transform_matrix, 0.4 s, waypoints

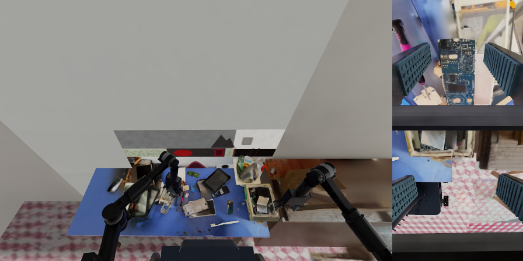R 322 -433 255, 0 2 -100, 2 -100 -2, 84. L 500 214 62, -5 14 -99, 40 91 11, 61. Camera -53 25 1278, 69 2 -72, 1 -100 -2
right matrix: 1.000 0.020 0.003 0.322 0.020 -1.000 0.016 -0.433 0.003 -0.016 -1.000 0.255; gripper: 0.084
left matrix: -0.915 0.401 -0.050 0.500 0.391 0.910 0.141 0.214 0.102 0.109 -0.989 0.062; gripper: 0.061

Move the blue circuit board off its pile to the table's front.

right matrix: 1.000 0.019 0.003 0.322 0.019 -1.000 0.015 -0.433 0.004 -0.015 -1.000 0.255
left matrix: -0.918 0.394 -0.051 0.499 0.382 0.911 0.157 0.212 0.109 0.124 -0.986 0.060
